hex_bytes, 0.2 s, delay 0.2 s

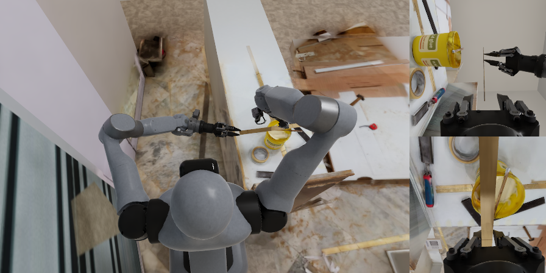R 387 1005 580, 52 85 7, -13 0 99, 22. L 147 1014 550, 99 2 -17, 2 -100 -1, 45. Camera 1242, -1 89 46, 100 2 0

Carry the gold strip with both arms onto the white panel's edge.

800800800800800800FFF80180082B7D28027F4813
